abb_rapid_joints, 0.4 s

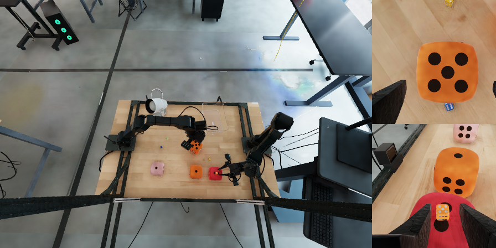R joints 59 82 20 28 41 23, -204 -198 111, -18 88 -44, 98 20 0, 27. L joints 6 128 116 -61 13 35, -14 -40 128, -19 -28 -94, -82 57 -1, 79. Camera -319 29 1056, 42 -1 -91, 2 -100 1
T_ROB_R: MoveAbsJ [59.4,81.6,19.6,27.9,40.6,23.5], vmax, fine, tool0;
T_ROB_R: g_MoveTo 26.6;
T_ROB_L: MoveAbsJ [6.0,128.0,115.6,-61.5,12.5,35.5], vmax, fine, tool0;
T_ROB_L: g_MoveTo 79.4;

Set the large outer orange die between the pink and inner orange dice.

T_ROB_R: MoveAbsJ [60.9,75.9,21.2,19.8,42.0,24.8], vmax, fine, tool0;
T_ROB_R: g_MoveTo 26.7;
T_ROB_L: g_MoveTo 79.8;
